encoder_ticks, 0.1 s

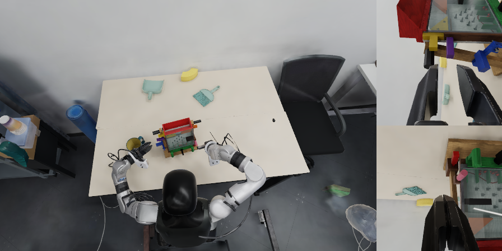R joints -126 -78 108 -19 -39 -30 36, 329 -117 161, 59 17 -79, -28 96 0, 0. L joints -26 40 24 8 9 -50 -58, 319 166 182, 67 -74 -11, -24 -8 -97, 22. Camera -85 -32 1110, 48 0 -88, -3 -100 -2
610,1166,3278,1837,1607,1706,2462,0,1750,2503,2326,2141,2147,1475,1388,22

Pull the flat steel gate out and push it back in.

610,1166,3278,1837,1607,1706,2462,0,1771,2524,2344,2138,2113,1467,1376,22
